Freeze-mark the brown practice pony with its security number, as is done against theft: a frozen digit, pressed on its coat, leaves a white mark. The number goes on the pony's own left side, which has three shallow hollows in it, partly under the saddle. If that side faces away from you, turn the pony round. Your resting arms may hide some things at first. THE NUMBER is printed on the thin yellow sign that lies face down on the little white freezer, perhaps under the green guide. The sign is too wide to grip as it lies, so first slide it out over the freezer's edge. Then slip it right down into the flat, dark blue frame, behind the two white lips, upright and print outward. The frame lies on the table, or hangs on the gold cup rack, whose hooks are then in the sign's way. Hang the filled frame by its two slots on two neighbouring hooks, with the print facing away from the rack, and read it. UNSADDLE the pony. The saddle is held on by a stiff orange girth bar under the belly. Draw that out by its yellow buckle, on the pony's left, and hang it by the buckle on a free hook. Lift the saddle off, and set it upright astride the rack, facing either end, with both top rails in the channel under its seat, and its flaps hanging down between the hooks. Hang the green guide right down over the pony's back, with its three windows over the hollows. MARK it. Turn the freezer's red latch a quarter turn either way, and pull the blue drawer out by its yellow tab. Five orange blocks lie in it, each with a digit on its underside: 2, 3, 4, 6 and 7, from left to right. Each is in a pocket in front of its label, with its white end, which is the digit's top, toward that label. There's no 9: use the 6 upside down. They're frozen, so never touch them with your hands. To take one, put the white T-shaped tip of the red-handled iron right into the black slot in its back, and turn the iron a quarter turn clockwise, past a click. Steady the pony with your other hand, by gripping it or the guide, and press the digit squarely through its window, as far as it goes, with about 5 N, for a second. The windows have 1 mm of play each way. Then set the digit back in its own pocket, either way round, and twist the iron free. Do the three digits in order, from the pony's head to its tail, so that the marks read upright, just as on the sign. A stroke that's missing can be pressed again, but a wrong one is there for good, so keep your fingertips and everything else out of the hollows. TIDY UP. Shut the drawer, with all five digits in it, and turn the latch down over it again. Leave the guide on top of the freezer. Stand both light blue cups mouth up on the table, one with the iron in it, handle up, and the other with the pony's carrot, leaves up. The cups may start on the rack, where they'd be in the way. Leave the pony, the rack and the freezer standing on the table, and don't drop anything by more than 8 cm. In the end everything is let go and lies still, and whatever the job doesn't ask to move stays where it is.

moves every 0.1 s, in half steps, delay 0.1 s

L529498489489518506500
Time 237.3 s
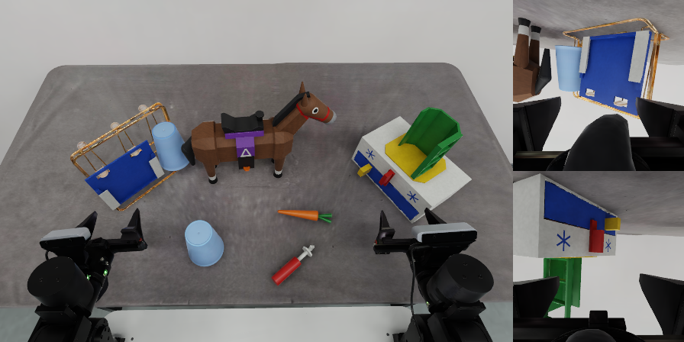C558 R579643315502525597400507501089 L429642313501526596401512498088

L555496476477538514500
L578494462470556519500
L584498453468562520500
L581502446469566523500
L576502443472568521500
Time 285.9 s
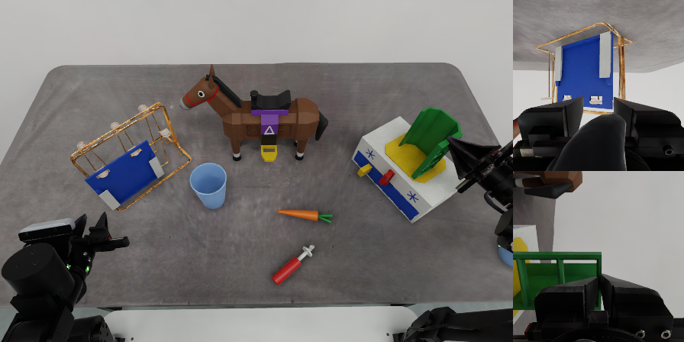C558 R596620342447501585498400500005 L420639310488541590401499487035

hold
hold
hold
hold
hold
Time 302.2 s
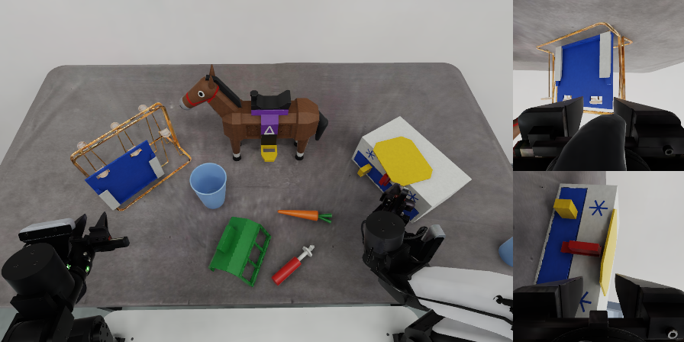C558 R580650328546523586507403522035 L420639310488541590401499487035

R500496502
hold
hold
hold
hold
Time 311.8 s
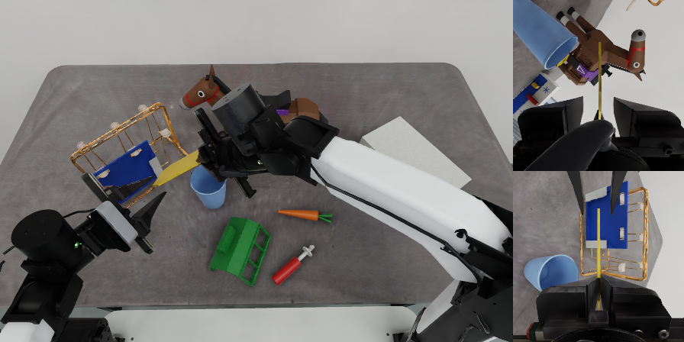C558 R475618327436569534451429550003 L456623317560516579452429551035

L508496514
L508494514502500500500
L506494511
L505496507
L501496504
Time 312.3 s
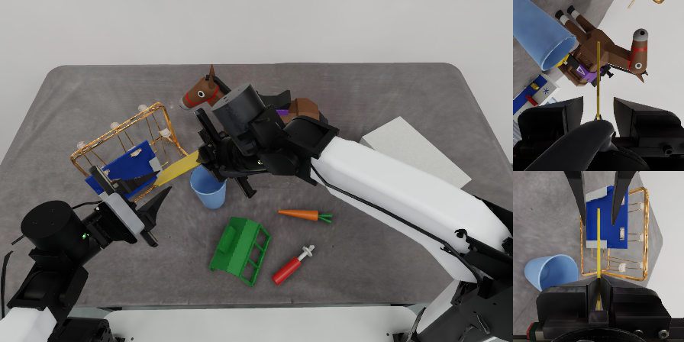C558 R475618327436569534451429551003 L458623320560517578453428551035

L500498502500500500466
L500498500500500500466
L500498500500500500480
hold
hold
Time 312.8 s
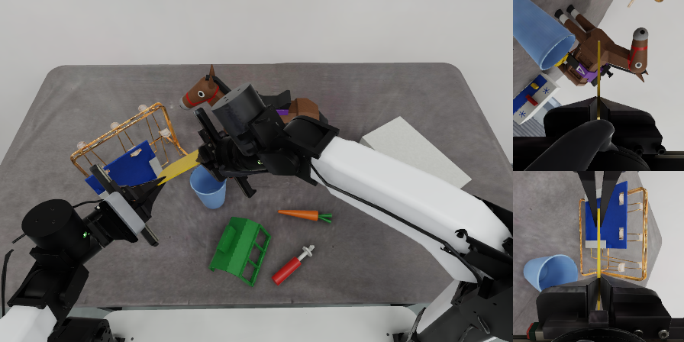C558 R475618327436569535451429550003 L458622320560517578453428552003

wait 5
R502502500498498498532
R502502500500498498532
R500498500500500500524
R497494504502500502506
R497494504
R498494502
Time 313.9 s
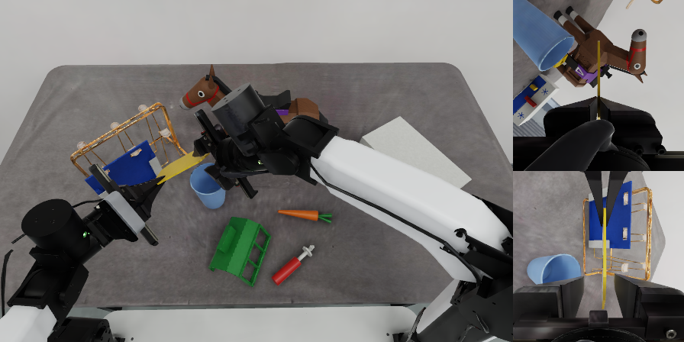C558 R476619327437570534449430550034 L457622321559517579452428551003

R498496502
R518478491
R536460480
R546454474 L500500502483496481498
R543466476 L499498506465492459498
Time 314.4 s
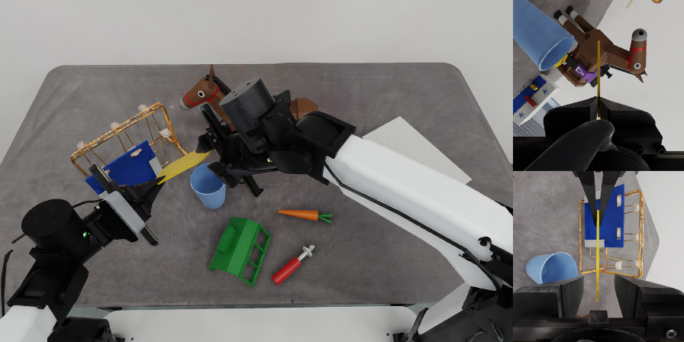C558 R480611324435568535451428549034 L457622321560517579450431552003

R518502491507510507500 L499496508451490444498
R493528503517518517500 L500498508447490437498
R484536507523526529500 L500500508443488434498
R491526506526530537500 L500498508443488434498
R501508504524528537500 L500496508445488437498
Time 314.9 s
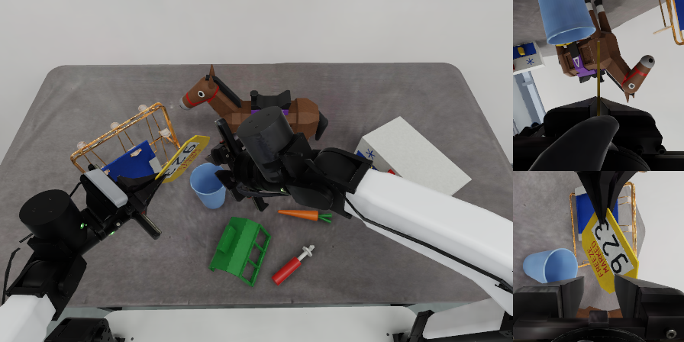C558 R481617323433554551467417546034 L457621323561520577425484564003

R506502501518522534500 L500498508443488436498
R506496501510512520500 L500500508443488436498
R502496500504506509500 L500500508443488436498
L501498506442488438498
L500494508444486439498
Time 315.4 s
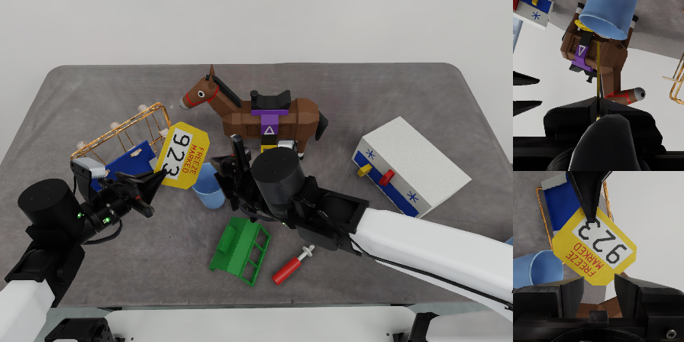C558 R482616323431540561484410540034 L457622325564523574426542552003

R502504498 L500496508444486439498
R502504498 L500500508442486438498
R502504498 L500496508444488439498
R502504498 L500494508444488439498
L500494508444488439498
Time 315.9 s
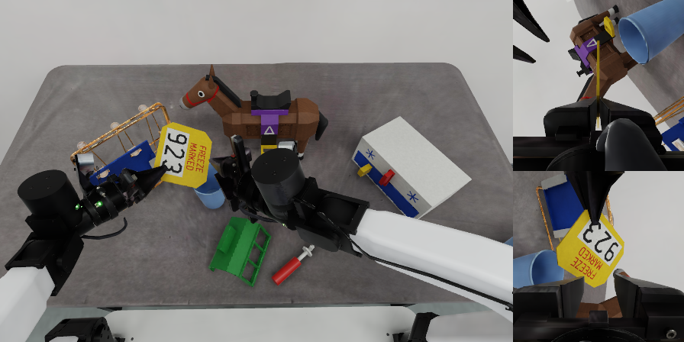C558 R482617323432540561484410541034 L456622327568524570458590510003

L500494508444488441498
L500494508444488443498
L500494508444488443498
L500496508450490450498
L499496506459492458498
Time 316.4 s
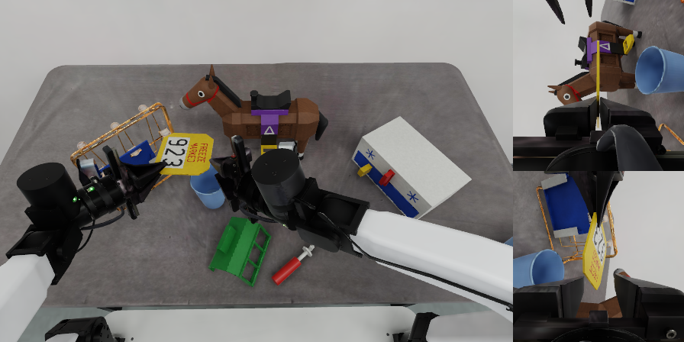C558 R482617323432540561484410541034 L456622329572523566502594466003

L499496504478494476498
L500496502492498490498
hold
hold
hold
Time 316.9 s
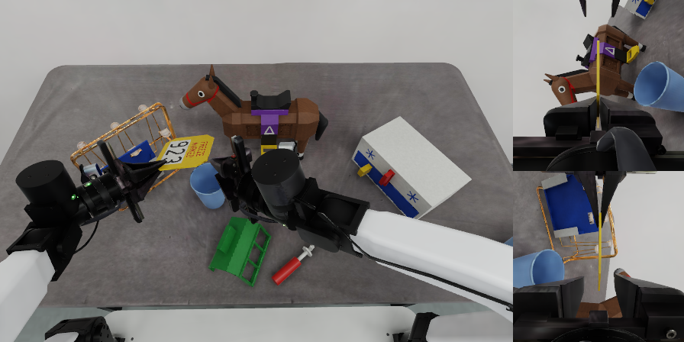C558 R482617323432540561484410541034 L456622329572522565512589457003

hold
R486506512
R476512520
R471510525
R481496517500500502500
R483492513
R483496513
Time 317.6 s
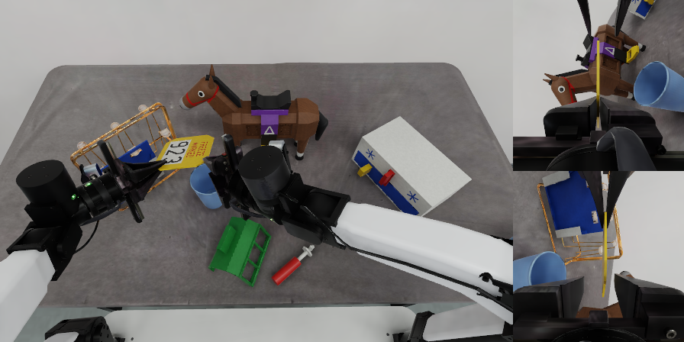C558 R478620326433542561483411542034 L456622330572522565512589456003

R483502513
R484498511
R484494511
R484494511
R486494512
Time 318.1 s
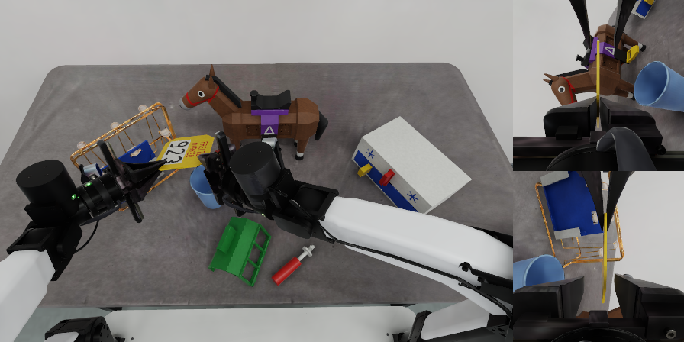C558 R475622329433542561482411542034 L456622330572522565512589457003

R490492508
R493492505
R495492503502500502466
R495490503502500502466
R495490503502500502480
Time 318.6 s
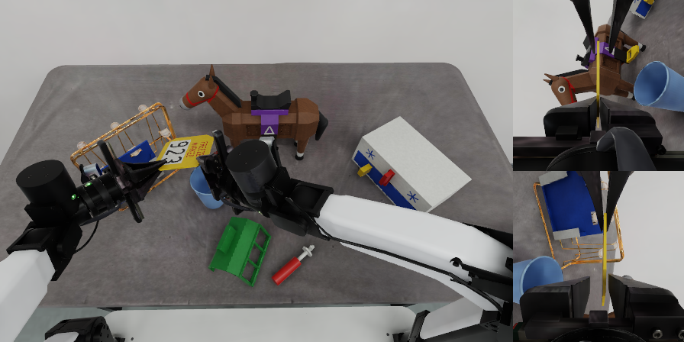C558 R474622330433542561483411542012 L456622329573522565512589457003

hold
hold
hold
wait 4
L502500500500500500528
L502500500500500500528
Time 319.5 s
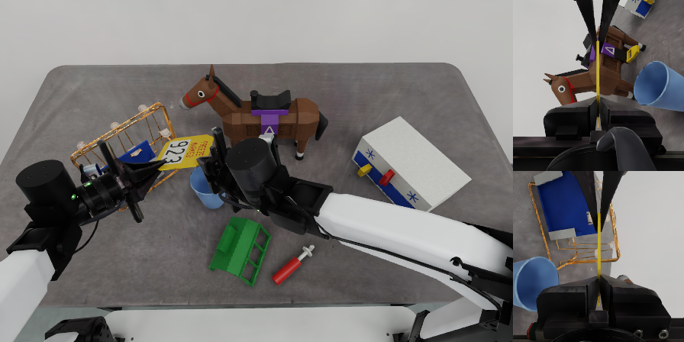C558 R474621330433542561483411542003 L456621330572522565512589457010

L500500500500500500520
R502492502
R503492505
R501492504
R503496505
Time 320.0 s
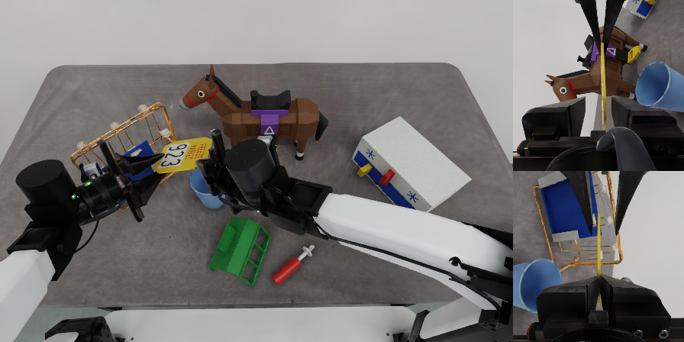C558 R473622330432542560483411542003 L456621330573521565512590458030

L477498481
L454494461498498500500
R497484483512480490498 L437524456479494494500
R494466466522458478498 L430560462459488488500
R492456454534440470498 L424588470443480479500
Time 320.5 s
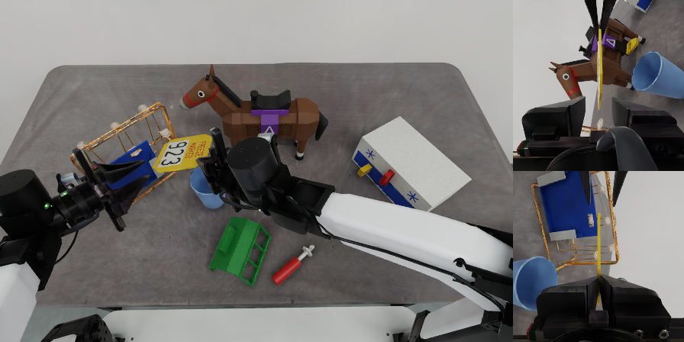C558 R474619329430541559478410537003 L446622325569525568516587453030

R493456450541434467498 L424596470440474474500
R497464451543434465498 L425594466441470469500
R499468451545432468498 L428590462443468467500
R502474456546432470498 L425582464444468463500
R504478456546432470498 L423578467446468461500
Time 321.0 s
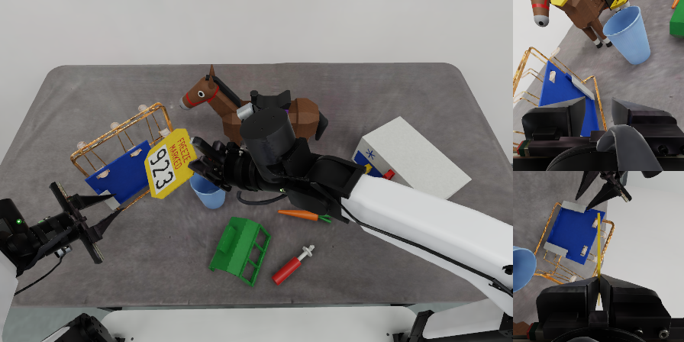C558 R473608319417546531448416484003 L424646317558545568551545427030

R508480459548432472498 L426568494449474460500
R508484459548432474498 L430560517451480458500
R510490459549430479498 L449544535462488464505
R511490461548430481498 L471532535467494469505
R513492462546428482498 L494516521479498480500
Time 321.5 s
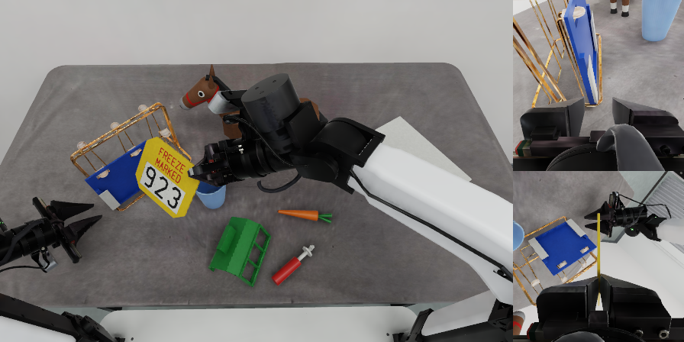C558 R474602313416554507457442431003 L408659322562550561568506427034

R516492460546428482498 L504508503488498488500
R518496457544428484498 L509504494491498492500
R521498455541428485498 L507504493493498493500
R520500461532440490498 L507504493495498493500
R519500465526450493498 L507502493495498493500
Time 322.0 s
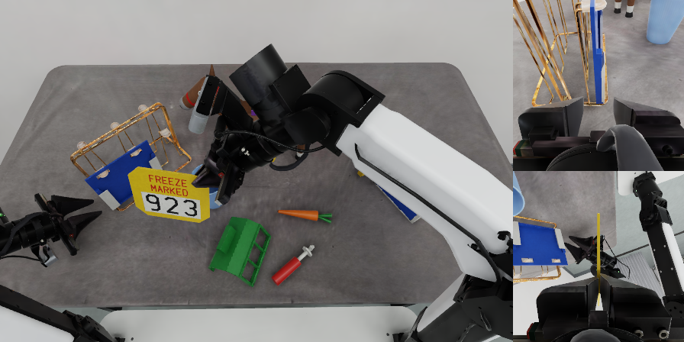C558 R476600306426566487495475403003 L407660323563550560568501427034

R511500474513470496498 L507502495495498495500
R504500480502484498498 L504500499
R500500488496494501498
R500498490494496501498
R500496490494496501498
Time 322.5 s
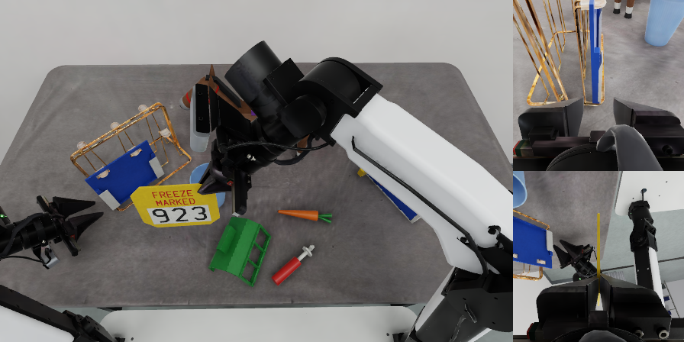C558 R477600303429569483507483402003 L408660322563550559569498427034

R500496490494496501498
R499498494
hold
hold
hold
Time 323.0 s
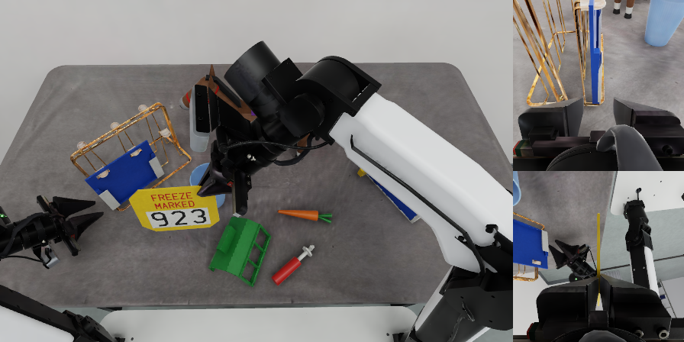C558 R477600302429568481508481402003 L408660323563550559569498427034

hold
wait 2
L510510510
L519518518
L520518522
L512514521
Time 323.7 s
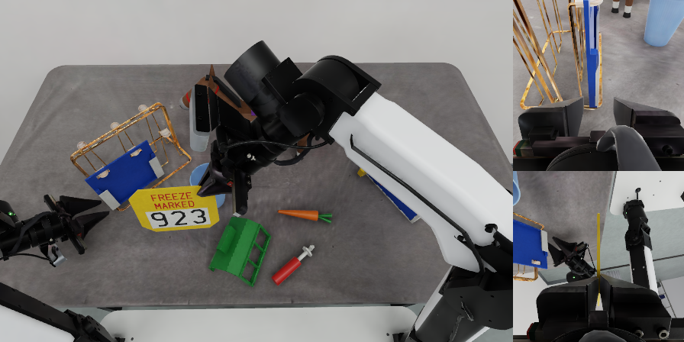C558 R477600302429568480508481402003 L412662325564550558568498427034

L509510516
L508510514
L508510512
L506510511
L506512511
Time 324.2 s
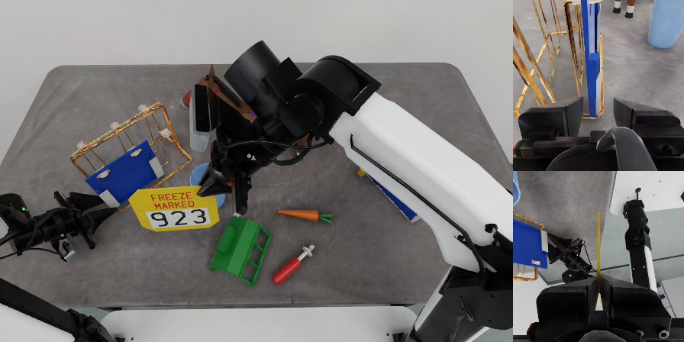C558 R477599302429568480508481402003 L414664328564550559569498427034

L506512511
L504508509
L499504504
L498504502
L498504500500500500466
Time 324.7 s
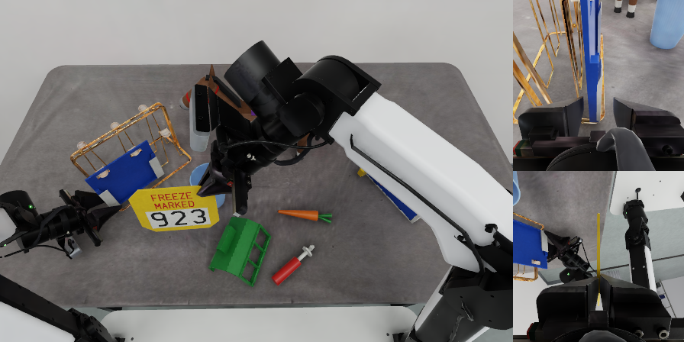C558 R477599302429568480508481402003 L415665329564550559569498427034

L498504500500500500466
L498502500500500500480
L498502502500500502489
L498502500500500502489
L498502500500500500489
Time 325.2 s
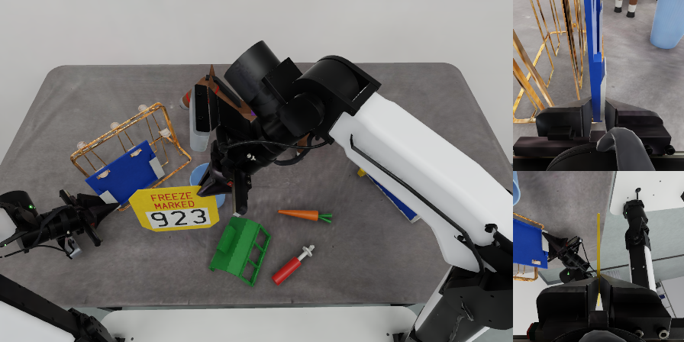C558 R477599302429568480508481402003 L415665329564550559569498427013

hold
hold
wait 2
L513496486
L525490474
L534486462
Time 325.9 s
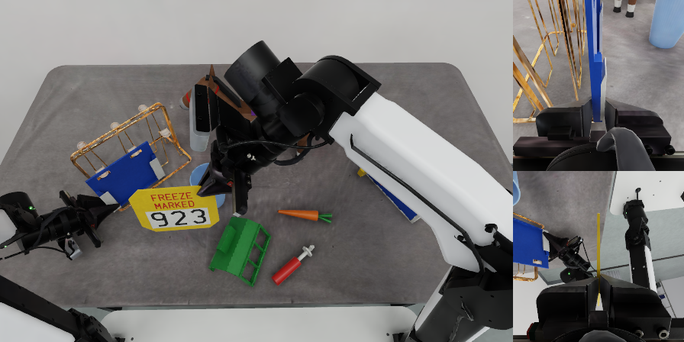C558 R477599302429568480508481402003 L417665326563550559569498428013

L534480458502502500490
L534460437500504502490
L530448416497506506490
L554438408491520496490
L580436409486532487490
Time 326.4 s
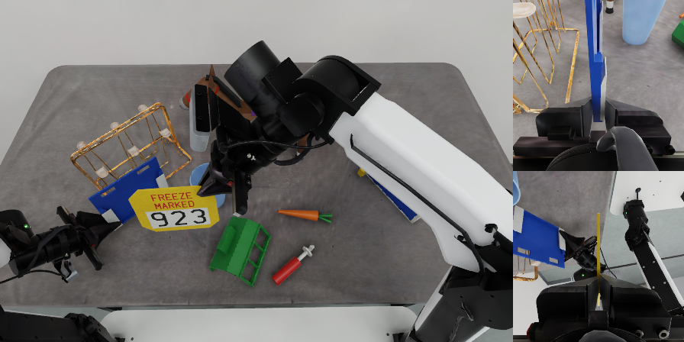C558 R477599302429568480508481402003 L424658311563557553566498425013

L603428418482548478490
L614426422477558473490
L609442431473562472490
L598460435468560474490
L575482449475548483490
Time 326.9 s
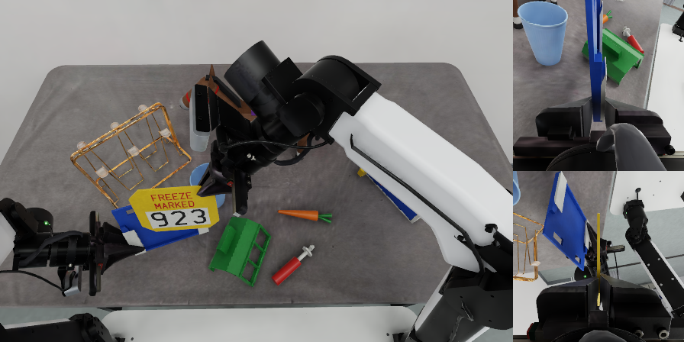C558 R477599302429568480508481402003 L445647295584552513529475408013

L555494457480536488490
L531496477489518494490
L514492492495506495490
L506490499
L506490501497498495490
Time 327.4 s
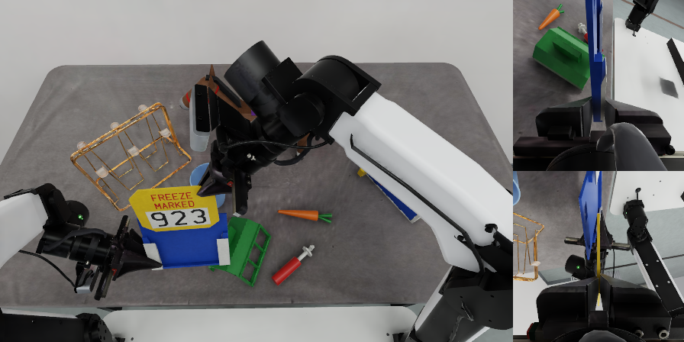C558 R477599302429568480508481402003 L453647289587548488507464407013

L506490501497498495490
L506490501497496495490
L506490501499496496490
L504492503
L502496500
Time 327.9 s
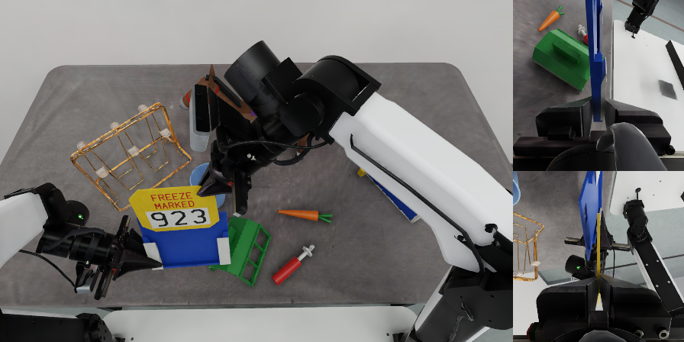C558 R477599302429568480508481402003 L454646289587547488507464407013

hold
hold
hold
R501512506498500502498
R501522514493500503498
R499530516491500502498
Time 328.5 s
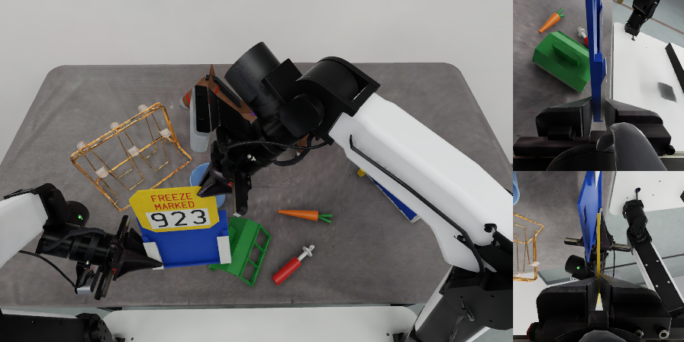C558 R477601303429567479509479403003 L454646289588547489507463407013

R498530512493500503498
R497532506494498501498
R498530502494498501498
R498532498494500501498
R497536493
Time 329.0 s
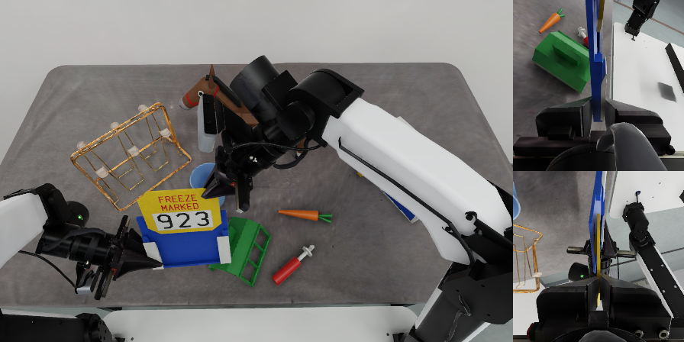C558 R477609305429566475509473404003 L454646289588547489507463407013

R497530493496500501498
R497524495
R499522496496500501498
R499512496
R500512498
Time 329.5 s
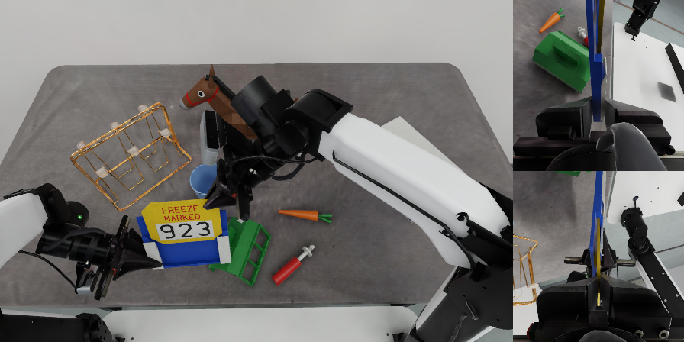C558 R477614303428564473510471405003 L454646289588547489507463407013

R501514496
R501518496496502497498
R501518496
R501516496
R503512496
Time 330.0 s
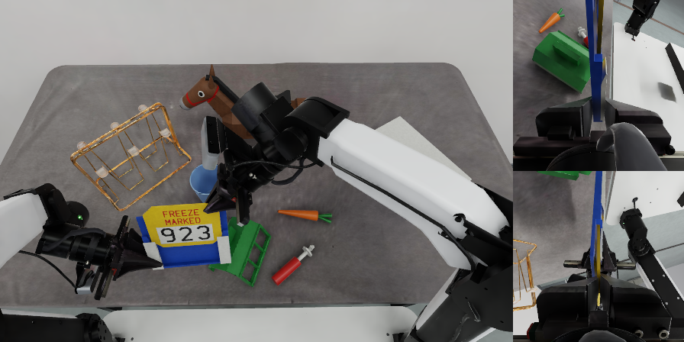C558 R477617303428564472509469405003 L454646289588547489507463407013

R502506498
hold
R502504500
R502504500
R502504500
R502504500
R502504500
hold
